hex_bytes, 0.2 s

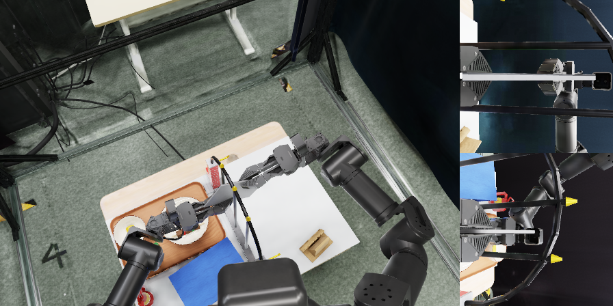R 21 1064 415, -88 26 -41, -42 0 91, 9. L -28 1156 394, 91 4 41, 41 -1 -91, 6. Camera 1359, -2 90 44, 100 2 0

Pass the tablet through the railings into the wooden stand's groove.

7FB8097FA800800800FFF8008068037FA80A801FFF
